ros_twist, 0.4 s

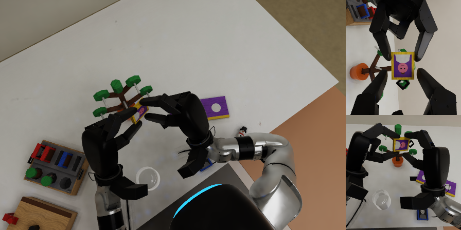R 324 -29 222, 78 61 -17, 28 -9 96, 54, tips -4 66 147, -1 135 144, -47 55 75. L 319 4 226, 33 -92 -20, 28 -11 95, 43, tips 13 76 135, 14 136 133, 55 59 66. Camera 116 21 765, 28 -17 -95, -54 -84 -1

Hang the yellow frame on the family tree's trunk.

right_twist: {linear: {x: 0.017, y: 0.013, z: -0.004}, angular: {x: -0.01, y: 0.00, z: 0.00}}
right_gripper: {position: 0.062}
right_thumb: {thumb_x: 0.000, thumb_y: 0.000, thumb_z: 0.000}
right_index: {index_x: 0.000, index_y: 0.000, index_z: 0.000}
right_middle: {middle_x: 0.000, middle_y: 0.000, middle_z: 0.000}
left_twist: {linear: {x: 0.000, y: 0.000, z: 0.000}, angular: {x: 0.00, y: 0.00, z: 0.00}}
left_gripper: {position: 0.035}
left_thumb: {thumb_x: 0.000, thumb_y: 0.000, thumb_z: 0.000}
left_index: {index_x: 0.000, index_y: 0.000, index_z: 0.000}
left_middle: {middle_x: 0.000, middle_y: 0.000, middle_z: 0.000}
